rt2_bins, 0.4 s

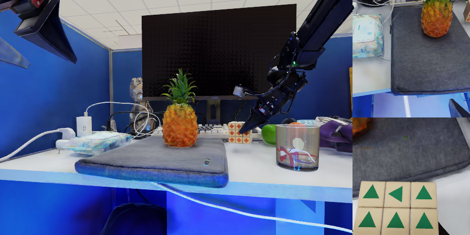R 507 -203 66, 27 62 -73, 91 -42 -2, 58. L 226 177 198, 83 -28 -48, -32 -95 1, 88. Camera -40 -9 123, 100 1 -4, 1 -100 -1

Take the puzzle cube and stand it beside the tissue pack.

0 111 132 158 127 128 132 141 135 117 126 123 123 101 0
